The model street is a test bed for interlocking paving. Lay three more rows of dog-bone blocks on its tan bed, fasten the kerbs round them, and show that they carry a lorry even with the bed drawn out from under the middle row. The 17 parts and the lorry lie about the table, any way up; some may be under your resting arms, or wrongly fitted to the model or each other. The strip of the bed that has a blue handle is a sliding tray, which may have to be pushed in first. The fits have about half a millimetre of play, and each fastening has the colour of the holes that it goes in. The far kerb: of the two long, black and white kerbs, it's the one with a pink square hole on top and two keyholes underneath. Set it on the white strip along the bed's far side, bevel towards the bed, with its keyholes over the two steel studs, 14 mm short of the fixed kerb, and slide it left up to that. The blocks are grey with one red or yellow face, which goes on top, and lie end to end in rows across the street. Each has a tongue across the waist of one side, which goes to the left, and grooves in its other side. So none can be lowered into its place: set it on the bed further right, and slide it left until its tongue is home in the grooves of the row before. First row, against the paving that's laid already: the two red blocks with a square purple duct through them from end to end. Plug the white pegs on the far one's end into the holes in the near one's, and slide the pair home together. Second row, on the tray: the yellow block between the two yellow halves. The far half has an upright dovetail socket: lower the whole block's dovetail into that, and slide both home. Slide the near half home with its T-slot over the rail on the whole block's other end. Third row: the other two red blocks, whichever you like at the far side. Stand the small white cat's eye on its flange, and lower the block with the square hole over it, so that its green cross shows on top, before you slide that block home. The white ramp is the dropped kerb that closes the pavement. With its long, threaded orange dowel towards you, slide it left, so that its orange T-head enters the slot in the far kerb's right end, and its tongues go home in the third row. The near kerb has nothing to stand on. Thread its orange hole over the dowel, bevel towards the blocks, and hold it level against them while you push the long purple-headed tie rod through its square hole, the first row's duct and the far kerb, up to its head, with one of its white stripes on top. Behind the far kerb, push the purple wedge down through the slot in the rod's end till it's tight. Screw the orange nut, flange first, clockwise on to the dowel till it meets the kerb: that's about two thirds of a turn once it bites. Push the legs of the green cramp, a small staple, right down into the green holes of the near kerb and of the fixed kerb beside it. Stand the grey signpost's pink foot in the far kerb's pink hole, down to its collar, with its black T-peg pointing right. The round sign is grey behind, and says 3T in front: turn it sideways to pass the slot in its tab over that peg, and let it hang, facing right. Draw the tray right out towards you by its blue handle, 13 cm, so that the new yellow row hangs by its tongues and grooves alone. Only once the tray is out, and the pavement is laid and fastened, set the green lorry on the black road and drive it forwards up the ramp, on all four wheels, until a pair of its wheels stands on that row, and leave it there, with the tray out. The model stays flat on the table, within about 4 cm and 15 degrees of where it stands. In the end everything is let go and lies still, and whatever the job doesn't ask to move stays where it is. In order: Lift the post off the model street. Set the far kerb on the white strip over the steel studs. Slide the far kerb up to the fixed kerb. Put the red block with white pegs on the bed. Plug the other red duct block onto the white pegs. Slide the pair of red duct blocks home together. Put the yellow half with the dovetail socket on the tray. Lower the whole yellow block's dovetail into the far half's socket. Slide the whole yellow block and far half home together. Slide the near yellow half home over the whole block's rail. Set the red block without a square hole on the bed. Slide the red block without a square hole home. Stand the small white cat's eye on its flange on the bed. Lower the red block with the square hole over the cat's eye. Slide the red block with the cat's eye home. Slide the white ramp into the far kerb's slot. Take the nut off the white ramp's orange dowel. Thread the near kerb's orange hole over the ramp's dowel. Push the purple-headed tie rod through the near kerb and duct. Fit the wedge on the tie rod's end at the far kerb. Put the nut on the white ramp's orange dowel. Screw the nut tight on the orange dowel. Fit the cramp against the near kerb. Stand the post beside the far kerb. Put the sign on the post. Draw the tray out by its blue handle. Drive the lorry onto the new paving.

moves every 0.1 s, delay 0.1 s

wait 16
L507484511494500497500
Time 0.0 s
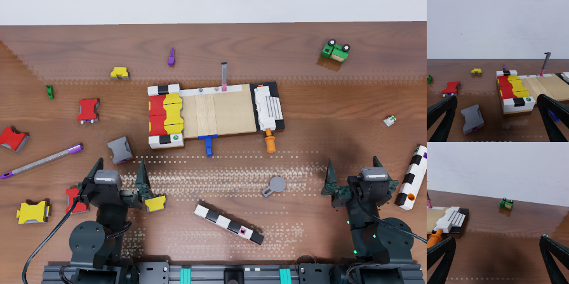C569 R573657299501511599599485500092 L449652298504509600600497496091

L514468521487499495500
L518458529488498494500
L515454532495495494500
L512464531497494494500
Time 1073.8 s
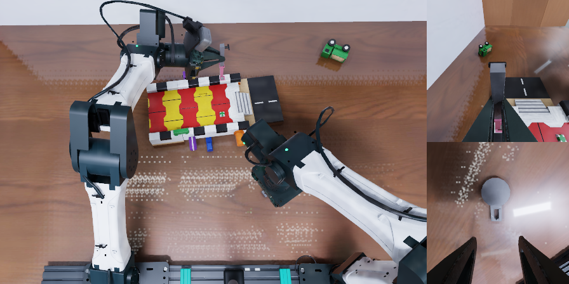C569 R531683287500600500556501417046 L505659367595527513514499401009

L501498498
L503499497
L504501496500502500492
L504503495
L503503495
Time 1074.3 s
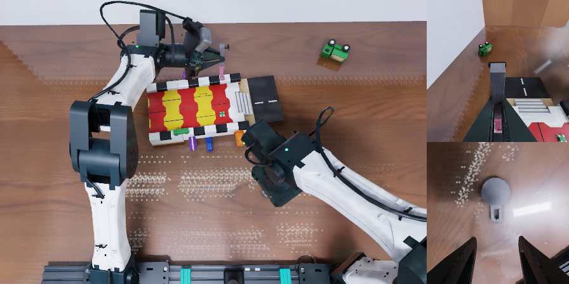C569 R531683287500600500556501417046 L505660367595527513514498401009

L503503496
L503502497
L503500497
L503499498
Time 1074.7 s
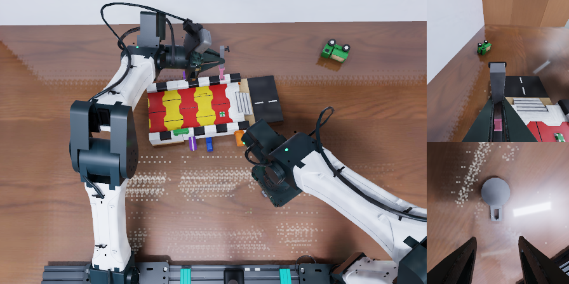C569 R531683287500600500556501417046 L505660367595527512513497401009

L503499498
L503499498
L504499498
L503499498
L503499498
L503499498
L503499498
L503499498
L503499498
L503499498
L503499498
L502499498
L502499498
L502499498
L502499498
L501499498
L501499498
L501499498
L502499498
L502499498
L501499499
L501499499
L501501499
L501504500
L501506500
L500509500
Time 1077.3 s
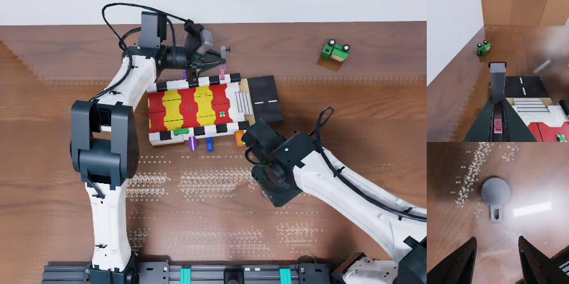C569 R531683287500600500556501417046 L505660367596527512513499401009

L500511499
L500513500
L500513500
L500512500
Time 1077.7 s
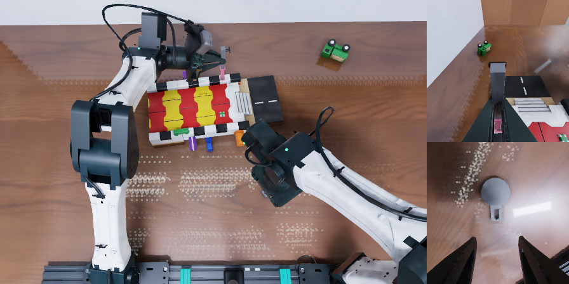C569 R531683287500600500556501417046 L505661367596527512513500401009

L500512499
L500511499
L500511499
L500510500
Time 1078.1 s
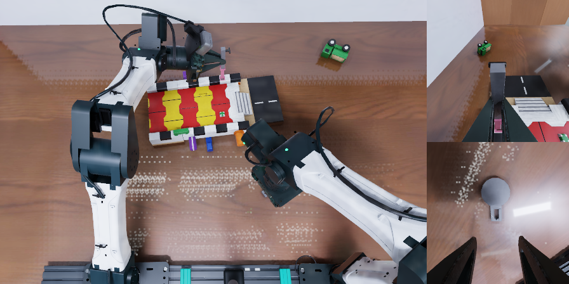C569 R531683287500600500556501417046 L505661367596527512513500401009

L500510500
L500510500
L500510500
L500510500
L500509500
L500505500
hold
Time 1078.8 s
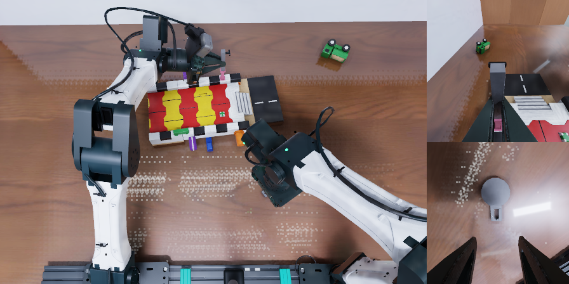C569 R531683287500600500556501417046 L505664366596527511512499401009

hold
hold
L500503500500500500509
L500506500
L500507500
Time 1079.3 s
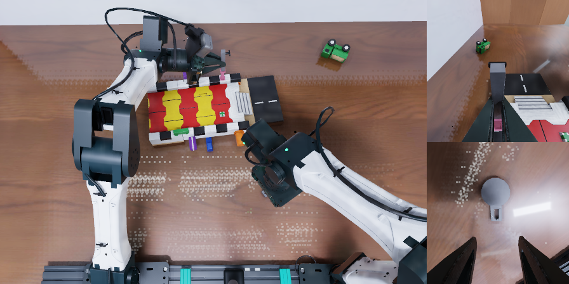C569 R531683287500600500556501417046 L505664367596527511512499401009

L500509500
L500511500
L500511500
L500513500
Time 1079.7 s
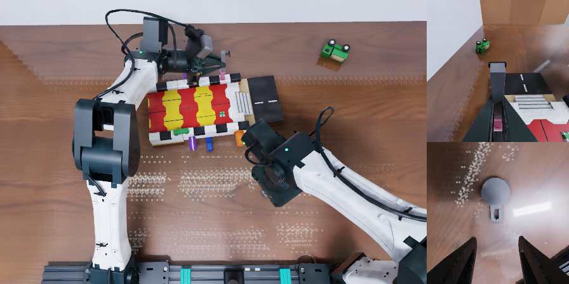C569 R531683287500600500556501417046 L505665366596526511512500401010

L500514500
L500512500
L500510500
L500507500
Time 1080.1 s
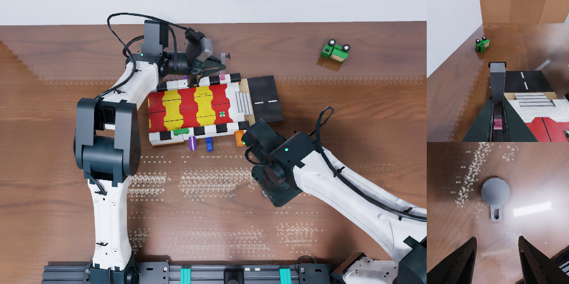C569 R531683287500600500556501417046 L505667366596526511512499401010

L500504500
L500503500
L501503500
L500503500
L500503500
L500503500
L500503500
L500503500
L500502500
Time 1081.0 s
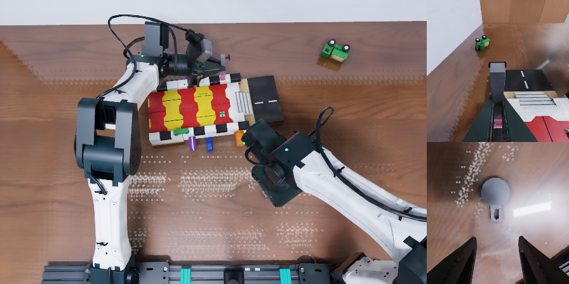C569 R531683287500600500556501417046 L505668366596526511512499401010

L500502500
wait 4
L501505500
L500509500
L500511500
L500510500
L500508500
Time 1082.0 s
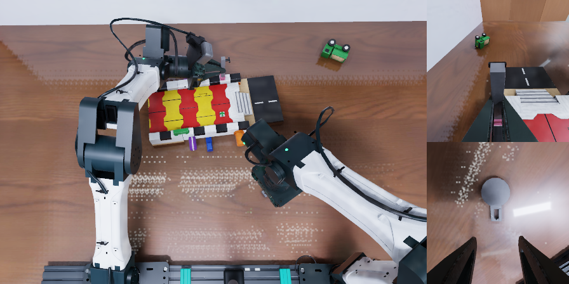C569 R531683287500600500556501417046 L505671366596527511512499401010

L500508500
L500508500
L500507500
L500506500
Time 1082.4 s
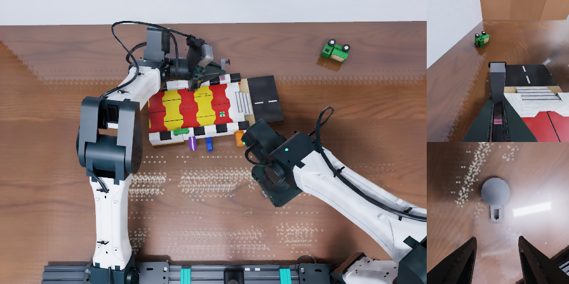C569 R531683287500600500556501417046 L505673366596527511512500401010

L500506500
L500506500
L500506500
L500506500
L500506500
L500506500
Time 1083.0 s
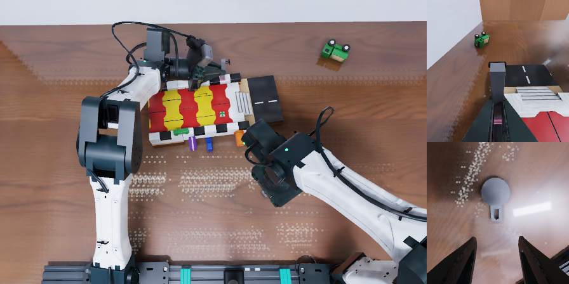C569 R531683287500600500556501417046 L505673366596526511512500401010

L500506500
L500506500
L500506500
L500506500
L500506501
L500506500
L500503500499500500490
L500500500500500500491
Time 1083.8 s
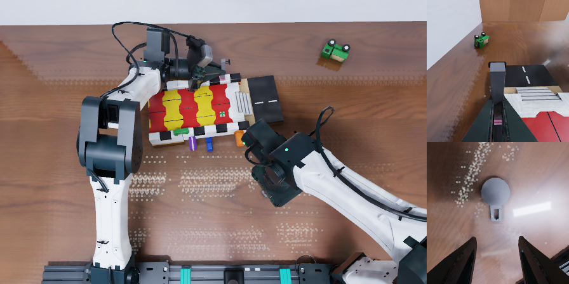C569 R531683287500600500556501417046 L505673366596525511511500401009

L499501500500500500537
L500501500500500500537
L500498500500500500523
L500488500
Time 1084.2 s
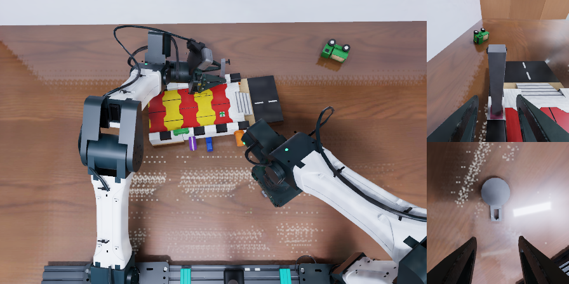C569 R531683287500600500556501417046 L505676366596527511512498401044

L500487501
L500487501
L495478501
L491469501
L482462500503500499500
L475455500505500498500
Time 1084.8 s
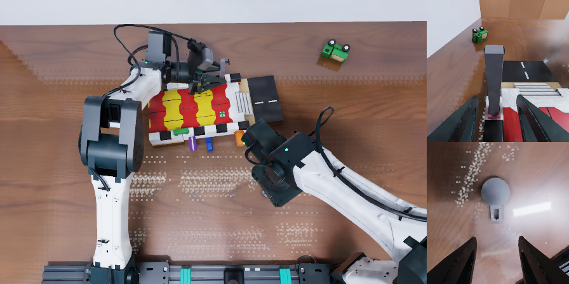C569 R531683287500600500556501417046 L505676365596528509511495401044

L471454502508500498500
L471453507510499497500
L475454509512499497500
L479454508512499498500
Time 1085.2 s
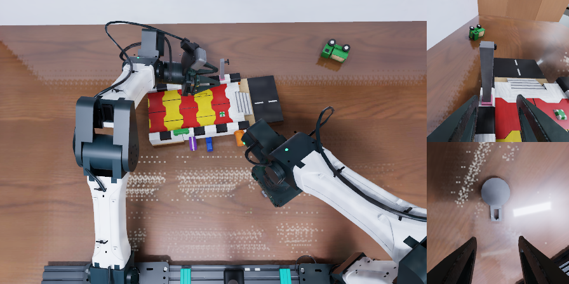C569 R531683287500600500556501417046 L501675363596529507510491401044

L480454508511499498500
L482454508512499498500
L482452509513499497500
L483452509513499497500
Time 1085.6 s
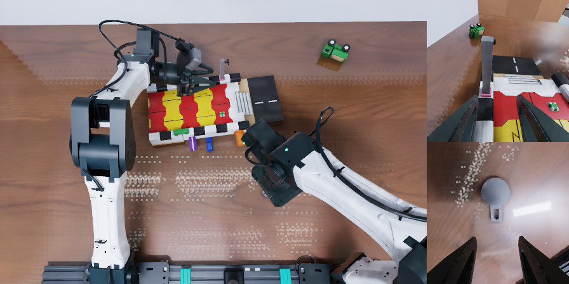C569 R531683287500600500556501417046 L498675362595529507510489401044

L483452510512499497500
L483452511512498497500
L483453512513498497500
L483454511512498497500
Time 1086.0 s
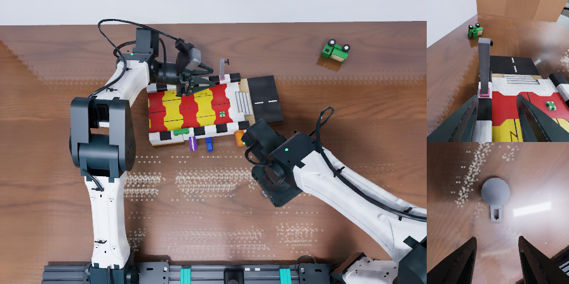C569 R531683287500600500556501417046 L498674362595529506509489401044

L484454511512498497500
L484454512512498497500
L484455511512498497500
L484455511512498497500
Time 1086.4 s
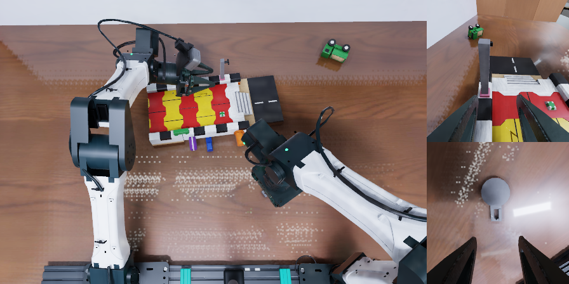C569 R531683287500600500556501417046 L498674362596529506509490401044

L485456511511498497500
L487456510511498498500
L487456510511498498500
L487456510511498498500
L487456510511498498500
L487456510511498498500
L487456510511498498500
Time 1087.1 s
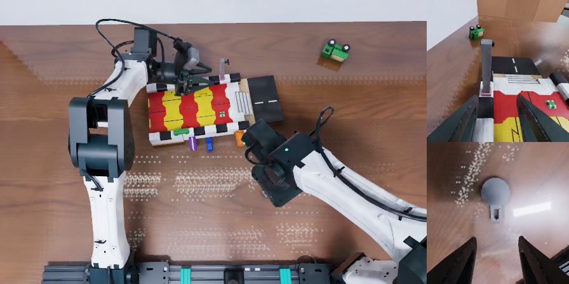C569 R531683287500600500556501417046 L497673362596528507510490401044

L490458508511499498500
L498464503509500498500
L505477499506502498500
L506489498502502498500
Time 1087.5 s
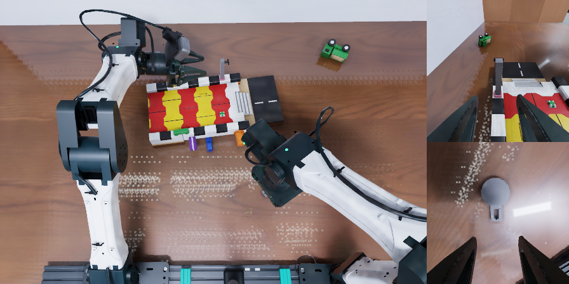C569 R531683287500600500556501417046 L492665365595527512513498401044

L505495497
L505495497
L506494497
L506495497
L505495497
L506494497
L505494497
L505495497
L505495497
L505494497
R500512500501499500500 L506495497
R499522501 L505494497
R501522498499499498500 L506495497
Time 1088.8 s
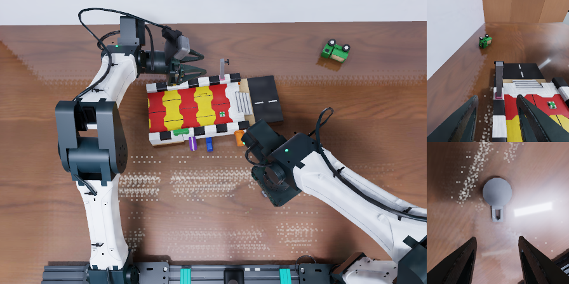C569 R531684288498600502556503417046 L492664366595527512513499401044

R503523497498499496500 L506494497
R503523498498499496500 L505495497
R503523497498499496500 L505495497
R504519496498499497500 L506494497
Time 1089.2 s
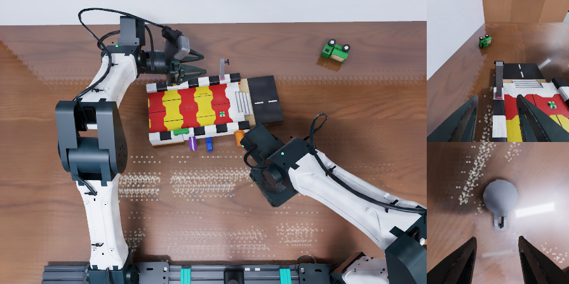C569 R530690288499600502556503417046 L492664366595527512513499401044

R503516497499499497494 L506494497
R503516497499499497494 L505495497
R503516497498499497500 L505495497
R504517495498499497500 L505495497
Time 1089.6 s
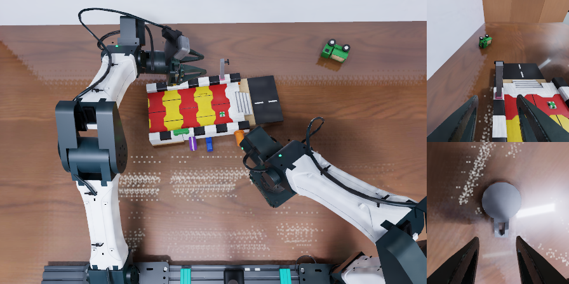C569 R531693288499600503556503417041 L492664366595527512513499401044

R503516496498499497500 L505494497
R504515496498499497500 L506494497
R503512496498499497500 L505494497
R503510496498499497500 L505495497
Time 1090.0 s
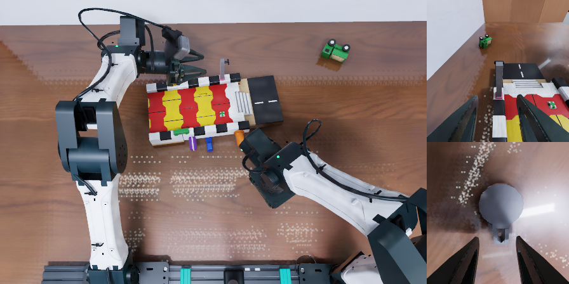C569 R531696288499600502556502417041 L492664366595527512513499401044

R503508496499499498500 L505495497
R503508497 L505495497
R503508496499499498500 L506495497
R502506497 L506495497
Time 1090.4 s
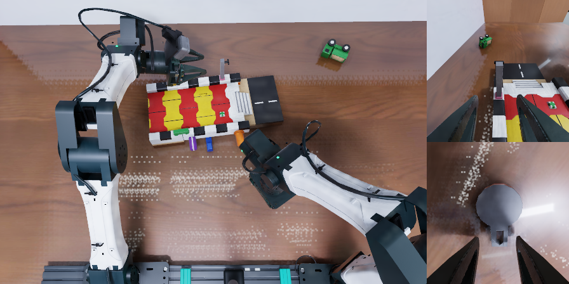C569 R531696288499600502556502417041 L492664366595527512513499401044

R503506497499499498500 L505495497
R503506497499499498500 L505495497
R503506497499499498500 L505495497
R502506497499499498500 L505495497
R502506497499499498500 L505495497
R502505498 L505496498
R502505498 L505496498
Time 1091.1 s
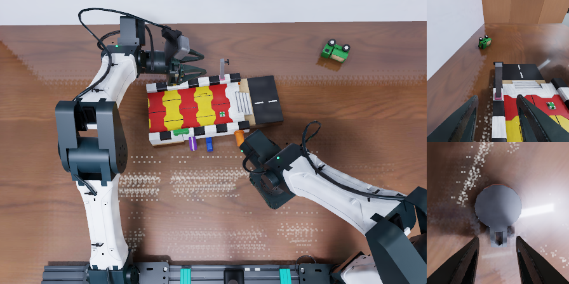C569 R531697288500600502556502417041 L492664365596526512513499401044

R502505498 L505496498
R502505498 L505496498
R502505498 L505496498
R501505498 L505496498
R501503498 L505496498
L503496498
L502497499
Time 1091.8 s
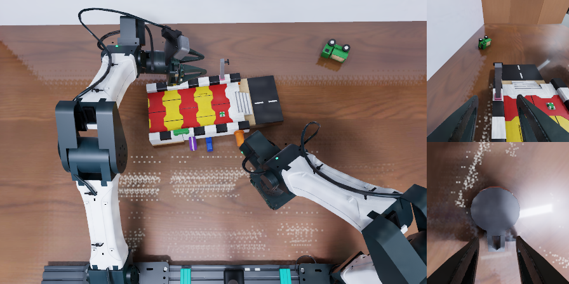C569 R532698288501600501556501417041 L492663365596526512512499401044

L502497499
L502497499
L502497500
L502498499
L502497500
L502498500
L502497500
L502498500
L502498500
R500500501500500500494 L502497499
R499500501500500500494 L502498500
R500500500500500500488 L502498500
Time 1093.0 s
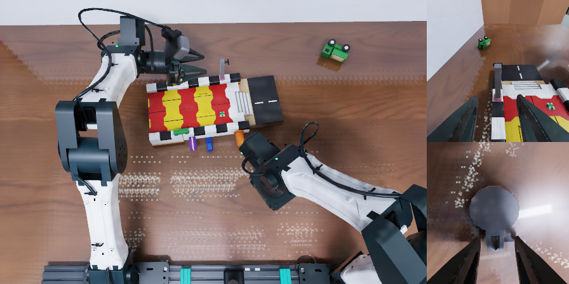C569 R532698287501600501556501417037 L492663365596526511512499401044

R500500501500500500488 L502498500
R500500500500500500488 L502498500
R500500501500500500488 L502497500
R500500501500500500488 L502497500
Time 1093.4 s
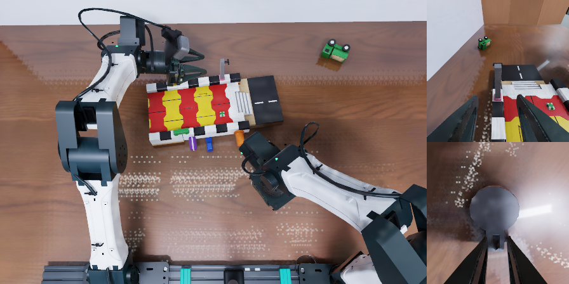C569 R532698287501600501557501418020 L492663365596526511512499401044

R500500500500500500490 L502498500
R500500500500500500494 L502498500
R500500500500500500494 L502498500
R500500500500500500494 L502498499
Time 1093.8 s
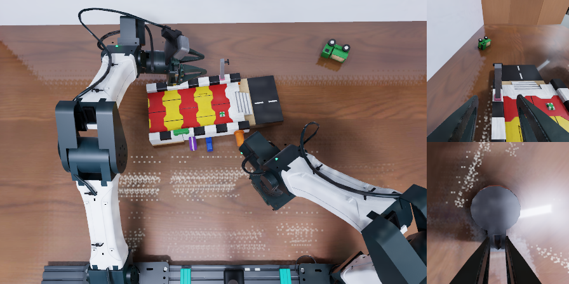C569 R532698287501600501557501418017 L492663365596526511512499401044

R500500500500500500504 L501498499
L501498499
L502498499
L501498499
L501498499
L502498499
L501498499
L501498499
L502498499
L502498499
L501498499
L501498499
R500485500 L502498499
R501470500499501499500 L502498499
R498466503 L501498499
R485460522510495505500 L501498499
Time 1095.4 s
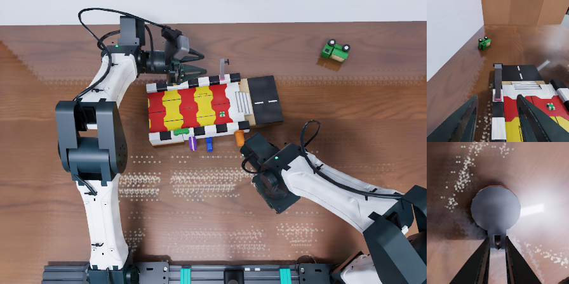C569 R534696284505600496557493418017 L492663365596526512512499401044

R480460530515490506500 L501498499
R478465534518485505500 L502498499
R478469537520483504500 L502498499
R478472538521482502500 L501498499
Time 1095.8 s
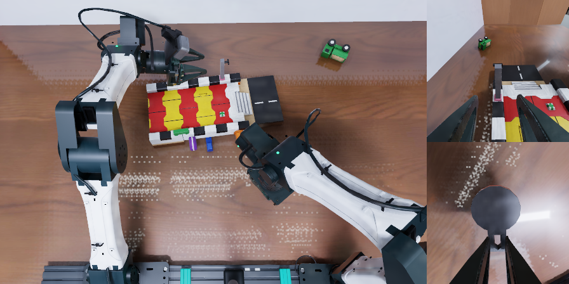C569 R529688291502600507564505424017 L492663365596526511512499401044

R477471539521481501500 L501498499
R477468538522481500500 L501498499
R477467538522481500500 L501498499
R477465537522482499500 L501498499
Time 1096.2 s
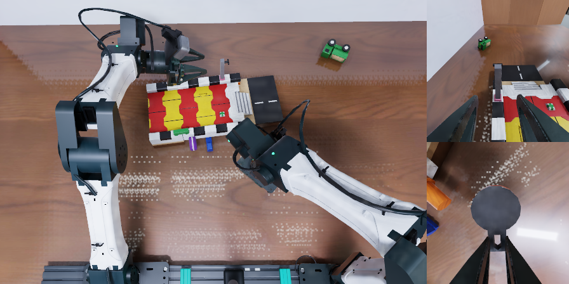C569 R523683301497596526578518440017 L492663365596526511512499401044

R477462536522482498500 L501498499
R476459536523483497500 L501498499
R476458535523483496500
R477456533524484496500
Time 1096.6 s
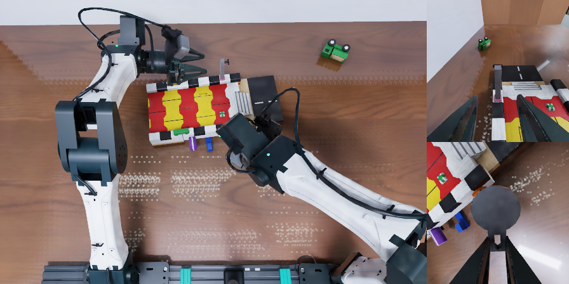C569 R516676310492589545587527460017 L493663365596525511512500401044

R477455532524485495500
R478454529524487494500
R477452529524488493500
R478454527525489492500
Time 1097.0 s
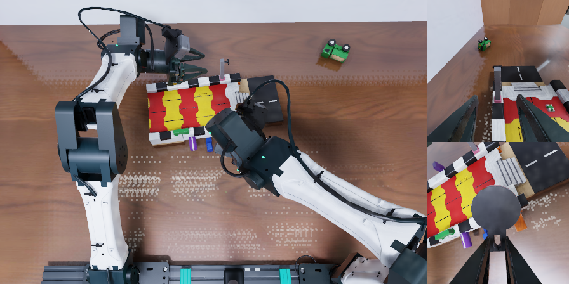C569 R508667319487577562593530481017 L493662365596525511512500401045

R478458527525490492500
R480464524524491490500
R481468523523492489500
R481473521523493489500
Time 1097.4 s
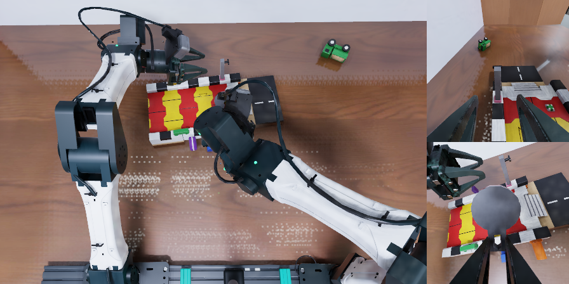C569 R500656327483559579596528500017 L493662365596525511512500401045

R482477519523494488500
R486485513523496486500
R490493508522498484500
R494498503520500482500
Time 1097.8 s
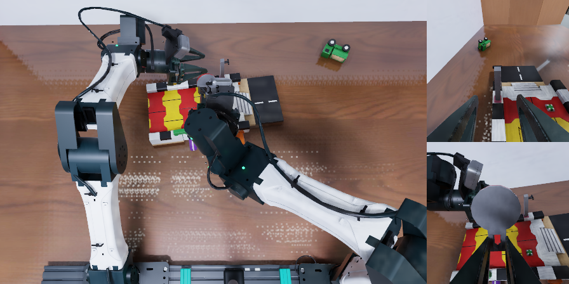C569 R492647333479535591597522514017 L493662365596525511512500401045

R496498501520502482500
R500496497520505483500
R503497493520508483500
R508502490517510483500
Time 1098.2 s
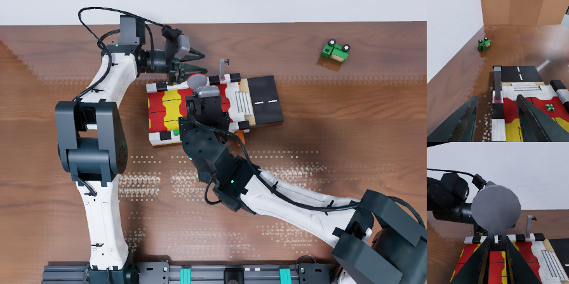C569 R489643333483512598598509516017 L493662365596525511512500401045

R511507488514511483500
R510519493507509485500
R507528498502506488500
R504522501500503492500
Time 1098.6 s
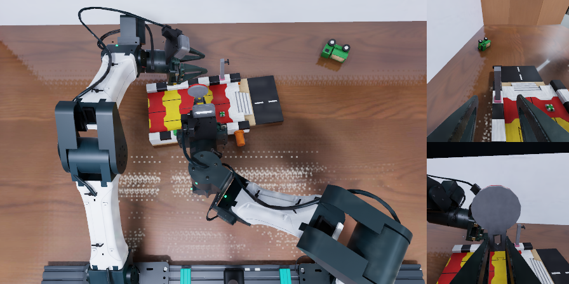C569 R491645330492497600600497508017 L493662365596525511512500401045

R502512501499501495500
R500502501 L498498498492498500500
L497495496484496499500
L495490496479494499500
